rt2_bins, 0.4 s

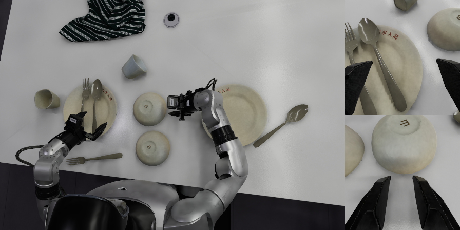R 294 -44 35, -1 76 -65, 100 0 -2, 26. L 248 195 83, 67 -35 -65, -43 -90 3, 76. Camera 145 -202 850, 15 18 -97, 4 -98 -18

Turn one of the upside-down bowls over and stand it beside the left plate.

0 128 128 128 128 128 128 168 140 101 125 153 149 47 0
